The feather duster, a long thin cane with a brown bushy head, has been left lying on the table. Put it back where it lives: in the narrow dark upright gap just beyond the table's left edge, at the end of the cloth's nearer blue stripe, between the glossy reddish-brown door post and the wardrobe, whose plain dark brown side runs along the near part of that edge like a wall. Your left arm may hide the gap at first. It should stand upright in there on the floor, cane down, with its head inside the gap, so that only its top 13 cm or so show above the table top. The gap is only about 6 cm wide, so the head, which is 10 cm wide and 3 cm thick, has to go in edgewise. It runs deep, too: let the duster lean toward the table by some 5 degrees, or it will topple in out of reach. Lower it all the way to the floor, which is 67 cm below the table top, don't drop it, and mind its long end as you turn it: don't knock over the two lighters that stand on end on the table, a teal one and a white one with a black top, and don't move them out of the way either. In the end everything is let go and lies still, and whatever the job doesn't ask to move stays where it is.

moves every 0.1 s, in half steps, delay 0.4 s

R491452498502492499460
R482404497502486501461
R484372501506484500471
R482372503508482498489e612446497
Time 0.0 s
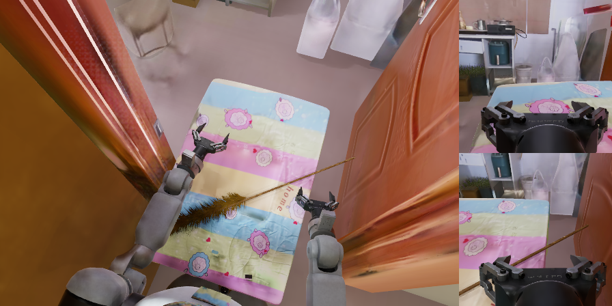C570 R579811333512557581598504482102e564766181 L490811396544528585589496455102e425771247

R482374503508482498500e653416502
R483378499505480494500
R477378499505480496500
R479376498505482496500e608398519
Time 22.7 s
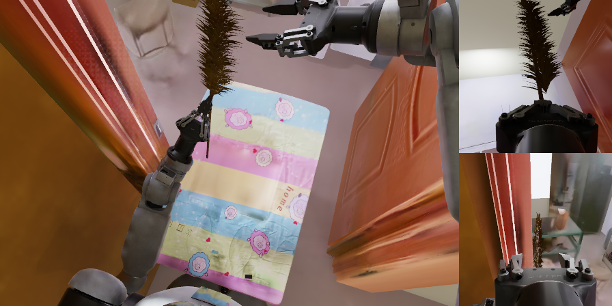C570 R506614345418542540544500590063e579614231 L491685356547439563587522456002e425772232

R490496509
R488496510
R486500508
R486500508
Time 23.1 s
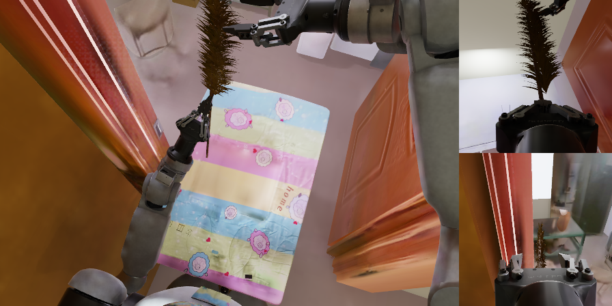C570 R500614348418542539543500590063e574613235 L491685356547439563587522456002e425772232

R485496507
R485498507
R489498505
R495500504500500500460
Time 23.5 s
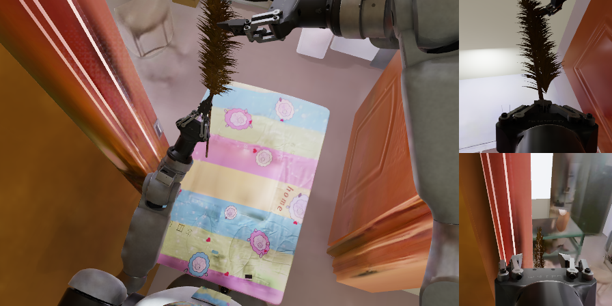C570 R498613349419542540544500590063e572613236 L491685356547439563587522456002e425772232

R499500502500500500460e491496498
R498500501500500500460e493496498
R501500502499502498466
R502498499500502500478
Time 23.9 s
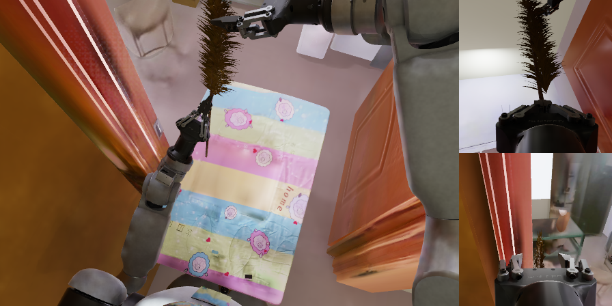C570 R495613350419542540544500590052e570613238 L491685356547439563587522456002e425772232

R502498499500500500482
R501500498500500500483
R500498500500500500483
R500500500500500500483
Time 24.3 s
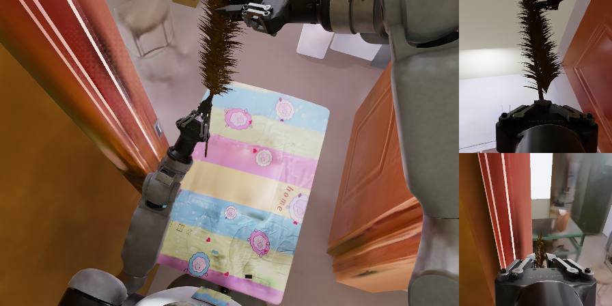C570 R495613350419543540544500590017e570612238 L491685357547439563587522456002e425772232

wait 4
L500500500500500500540
L500500500500500500540
L500500500500500500540
L500500500500500500526
L500500500500500500514
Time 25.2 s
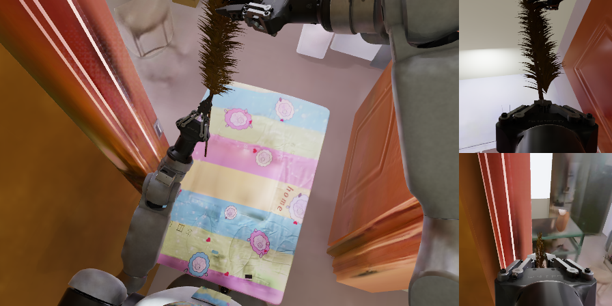C570 R495613350419543540544500590017e570612238 L491685356547439563587522456010e425772232

L500500500500500500505
hold
hold
hold
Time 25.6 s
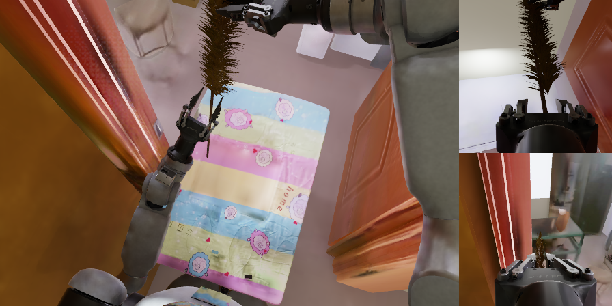C570 R495613350419543540544500590017e570612238 L491685356547439563587522456054e425772232

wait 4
L499508498498500501500e496500495
L496528495492502500500e489498478
L491556490484502501500e480494456
L485582486475504499500e471488433
L477604478468504499500e464480417
L474620468465504500500e460470401
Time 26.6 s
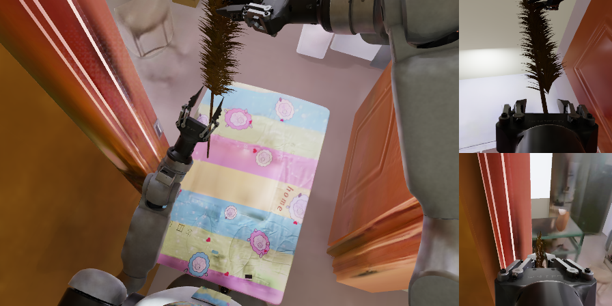C570 R495613350419543540544500590016e570612238 L491687356548440564587521455055e423771228

L470632457458504500500e454458391
L466638443453504497500e452444383
L463640428451504498500e449428380
L460638418449504499500e450414383
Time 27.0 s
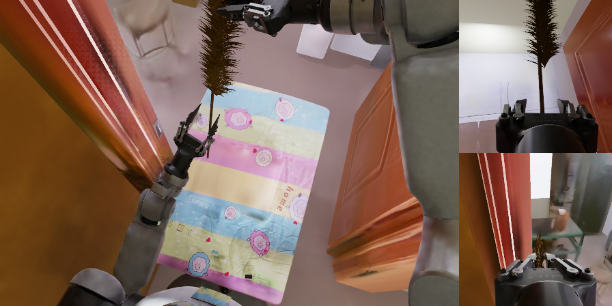C570 R495613350419543540544500590016e570612238 L487708352549455574585510449055e417766212

L458630408448502499500e454400389
L457620398449502499500e456390396
L459608391449500497500e459380408
L461596391449500499500e465376421
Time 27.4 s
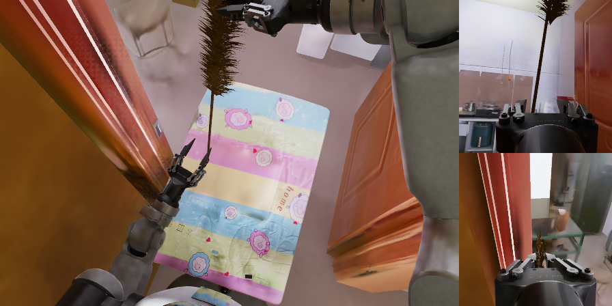C570 R495613350419543540544500590016e570612238 L480738338551483584584488447055e408752189

L463578392453500497500e470376436
L465564398458498498500e476380449
L471554404462498499500e482390462
L475540418468498499500e486402473
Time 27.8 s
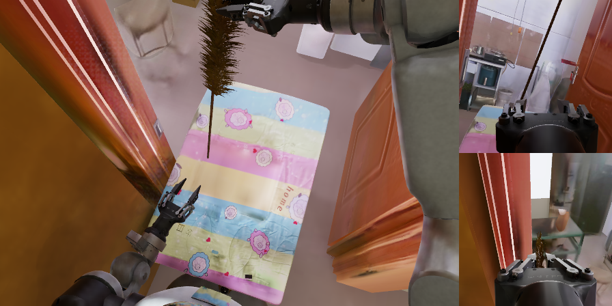C570 R495613350419543540544500590016e570612238 L471762316552514584583467455055e400730170

L480530433473498500500e490420482
L485520450479500500500e493440490
L491510471489500499500e496464495
L497504489e498486499
